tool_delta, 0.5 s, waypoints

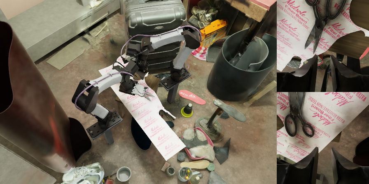R -70 1177 729, 24 97 10, -39 19 -90, 24. L 25 1176 835, -22 96 -18, 30 25 92, 25. Camera 1566, 0 85 52, 100 0 0

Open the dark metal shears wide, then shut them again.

R472477528503497500499 L534521530492504526499
